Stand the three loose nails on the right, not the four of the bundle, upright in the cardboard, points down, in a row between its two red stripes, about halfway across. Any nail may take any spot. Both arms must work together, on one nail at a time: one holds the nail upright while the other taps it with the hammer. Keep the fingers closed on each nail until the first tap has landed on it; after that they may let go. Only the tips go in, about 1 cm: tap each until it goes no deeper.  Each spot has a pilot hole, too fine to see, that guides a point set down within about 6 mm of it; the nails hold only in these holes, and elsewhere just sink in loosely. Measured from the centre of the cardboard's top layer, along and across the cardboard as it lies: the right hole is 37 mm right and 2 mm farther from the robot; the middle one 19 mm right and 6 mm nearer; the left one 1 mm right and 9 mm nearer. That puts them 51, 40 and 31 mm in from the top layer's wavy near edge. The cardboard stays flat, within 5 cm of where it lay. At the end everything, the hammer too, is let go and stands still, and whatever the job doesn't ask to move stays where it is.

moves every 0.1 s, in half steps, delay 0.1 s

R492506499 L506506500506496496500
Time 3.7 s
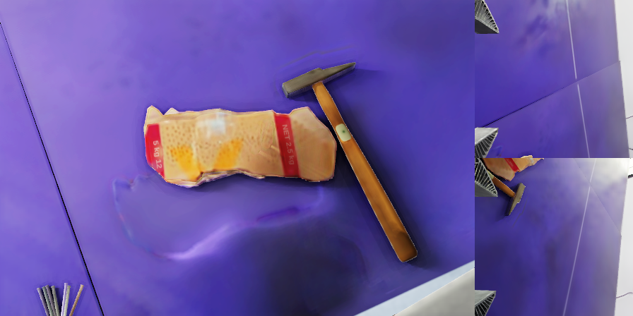C572 R583657349438557555567502574108e603649236 L409655271485557581599501517108e470647165

R484510497498504499500 L511514497513494492500
R470520495498506499500 L521528494522490484500
R462526494499508497500e502498475 L524538491527486481500e589472451
R458530493496508499500e509494473 L527542488528482478500e557448413
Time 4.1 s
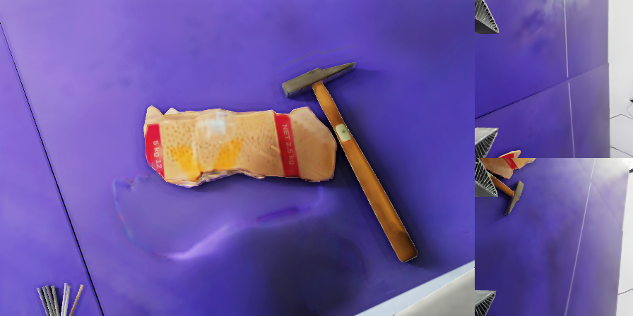C572 R580659350441557557570501571108e601649235 L413657272485546587597492521108e480647164

R458530487495506496500 L524550476524484478500
R457528490497506497500 L530556478524486478500
R455528490496506499500 L538558485526486477500e526454445
R459528491496506499500e502496486 L547568484503500484500e487462450
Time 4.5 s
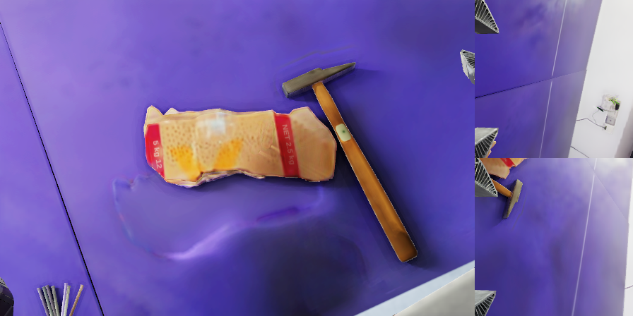C572 R572666348447560559575501566108e600649231 L418665270479526594591470529108e488637149

R461526492496506499500e511494487 L554574484481516494500
R473520491 L538546493483518501500
R467518491498504499500 L536544493480518502500e435476467
R465524493499508497500 L541552490472522503500e413472464
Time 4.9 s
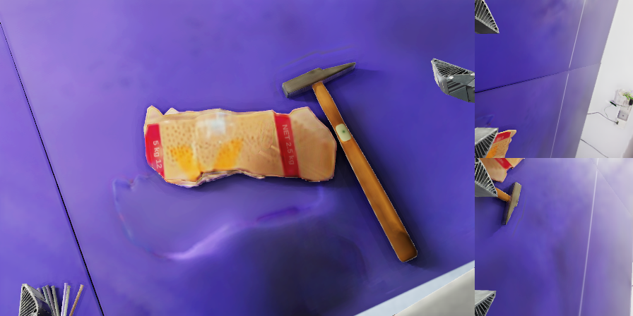C572 R567669348450561561578502563108e600649229 L426676268488536592593471523108e484632143

R455528490496508499500e498500493 L541548490467526506500
R454528492496508499500e505498497 L531530495468524507500
R459528491497506497500 L519516500470522509500
R455528490496506499500 L512510502469520511500
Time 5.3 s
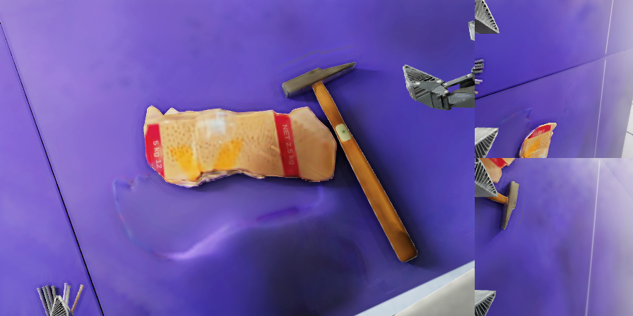C572 R560675347455563563582501557108e598649227 L433685265501557582597479514108e468629140

R455528490496506499500 L510506503469520513500
R454526494496506499500e489504503 L511506504470522514500
R456528494496508499500e494502504 L511506506471522512500
R458526493496508499500 L511508504469520511500
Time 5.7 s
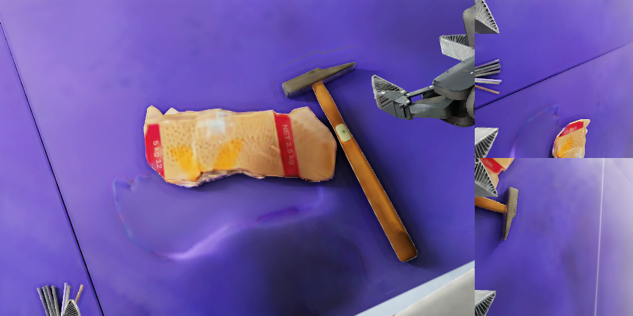C572 R552680345460565564585501552108e593650227 L435688264506575566599488504108e452631147

R456526492496506499500 L510506507471520512500
R454526494496508499500 L512504508471522512500
R456528494498508499500e482504503 L508506507469522511500e400488596
R452528493497506501500e488502505 L508506509471522512500e375452601
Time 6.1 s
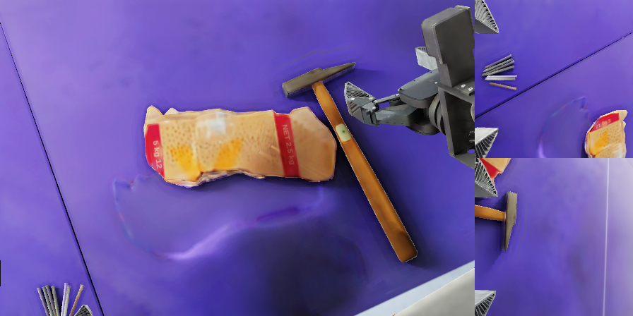C572 R545685344465567565588500547108e589651227 L439691263509588546599494492108e437634162

R465526493497506497500 L496512499469520513500e371430599
R464520495496506499500 L493510496469518513500e397434599
R466516495 L490508499473514512500e428448588
R482510498 L490504505487508508500
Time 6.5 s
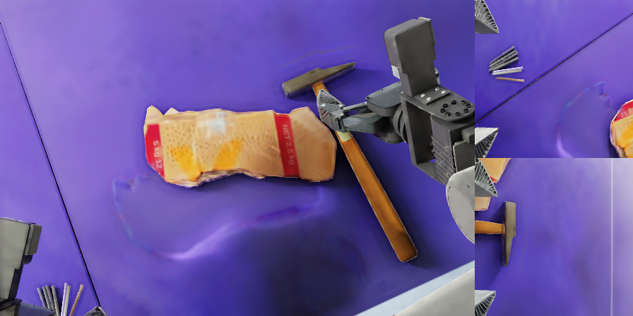C572 R538690343469569566590500543108e586652227 L441693263508596527598498480108e418625179

R486508498498502499500 L499504504492506504500
R485508500e511500512 L500504500491506503500e483482534
R482508498500502500500e513500513 L501504503491506503500e480478538
R491506501 L495502503492504506500
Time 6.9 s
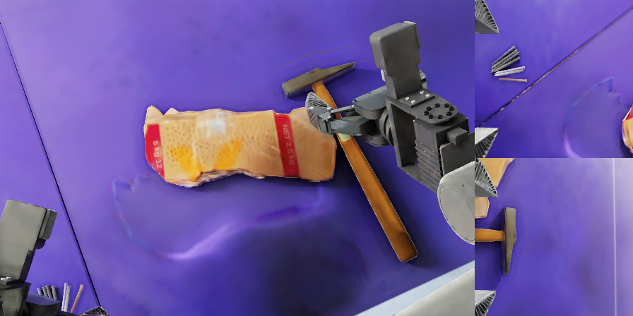C572 R535692343470569566591500541108e586652229 L441694263506598519597499475108e414622187

R488506498500502500500 L500502500492504504500
R488506498 L502502501493506502500
R486506498498502499500e514500515 L502502501493506502500e482474530
R490506499e523500520 L499502502493504502500e481470525
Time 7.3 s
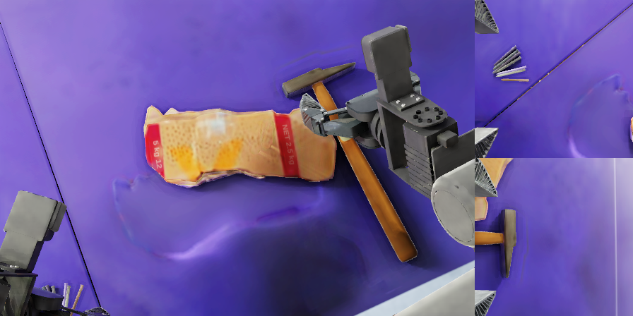C572 R533693342472570566592500539108e587652229 L441695263505599514596499472108e412620193

R499502504 L494500500
L495500503
hold
hold
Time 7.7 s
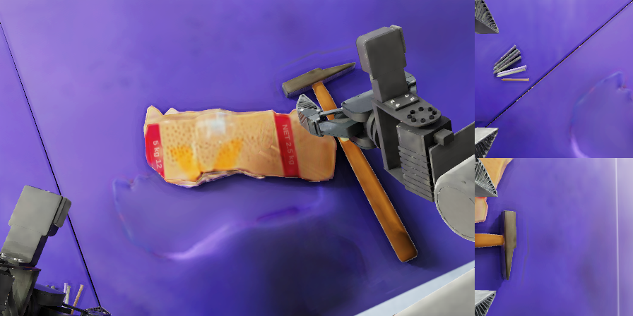C572 R533694343472570566592500539108e589652231 L441695263504599511596499471108e410617196

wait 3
R493518508500500500460 L496514505497500510460
R489534515500500500460 L493526510494500517460
R491538514500500500460 L501528511495500515460
R494522506500498500460e527498521 L500514506498500508460e492484525
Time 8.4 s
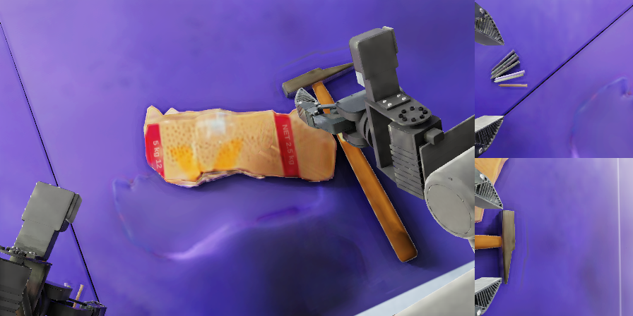C572 R531698345472570566592500539079e589652233 L440698264496600509596506471080e410618199

R497518501500498500468e537496522 L501512504498500508473e488476524
R505520504501500498478 L489510507498500512483
R502524501499500497489 L498514506496500507493
R501520498e523496514 L498512506496500505500
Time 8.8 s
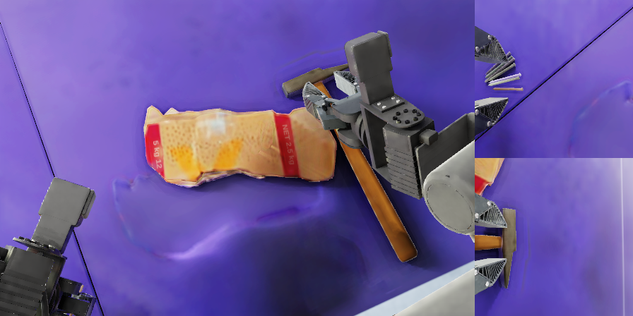C572 R531702345472570566592500539041e594651236 L439701266490599507595512472046e410616204

R500512500e530494518 L499508504498500506500e496486520
R502512501 L499506502e492480518
R500510500 L497504503498502506500
R500510500 L497506503498502506500
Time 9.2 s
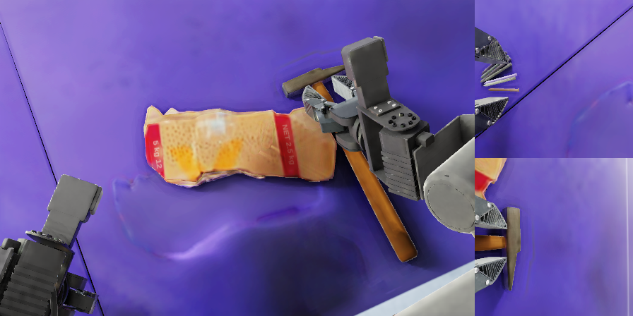C572 R531704345472570566592499539039e597650238 L439703267486599506595515472045e410615208

R500510500e521494513 L501508503499500504500
R498508499e526492517 L499504502e496488511
R502504501500500500462 Le495486509
R500500500500500500462
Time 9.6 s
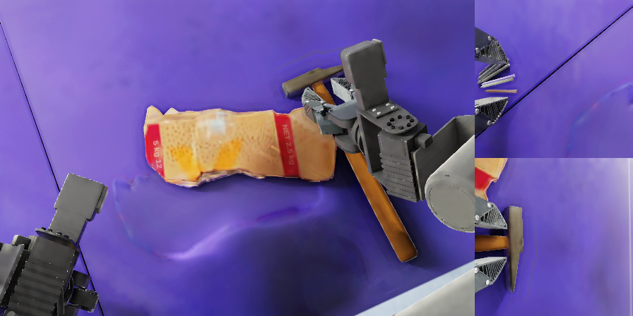C572 R531706345472570566592500539034e600650240 L439704267484599505594517472045e410614210

R500502500500500500473
R502502501500500500482
R502502501500500500482
R502502501500500500482
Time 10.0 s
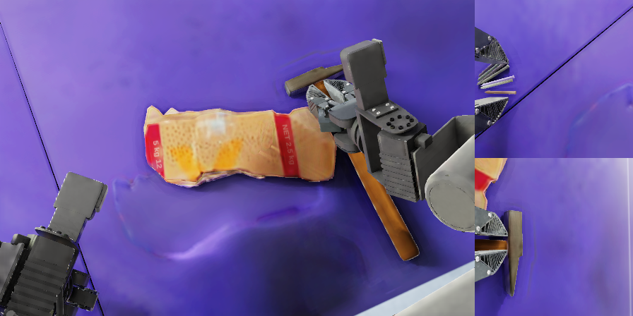C572 R531706345472570566592500539020e600650240 L439703267484599505594517472045e409613210

hold
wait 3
L486504504
L474512508
L476516509
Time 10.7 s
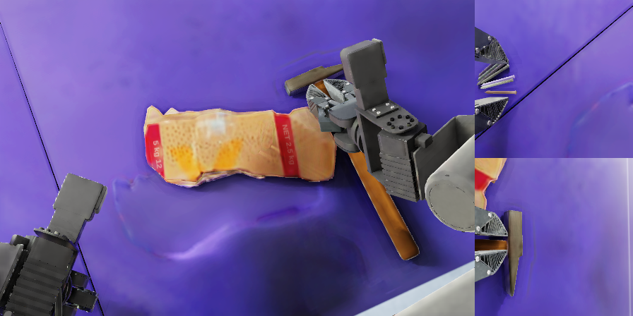C572 R531706346472570566592500539020e600650240 L437704267484599505594517471045e409613210

L491518503
L501514498e498494508
L501508498e498490508
L501504498
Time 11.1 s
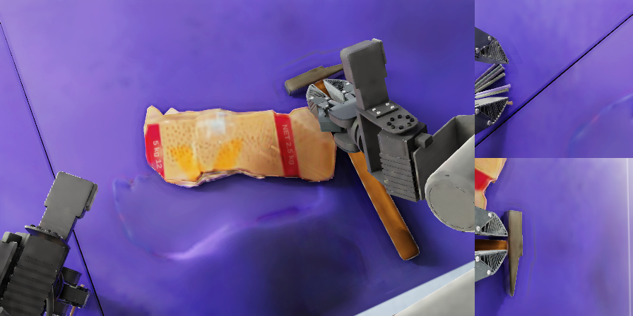C572 R531706346472570566592500539020e600650240 L435706268484599505594517472045e409613210

L501502498
L504500499
L506500500
L511502506
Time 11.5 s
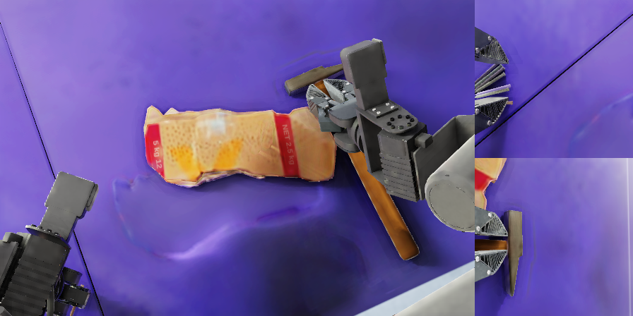C572 R531706346472570566592500539020e600650240 L435706268484599505594517472045e409612211

L511504512
L511504525
L510504535e507492538
L511502537e509490543
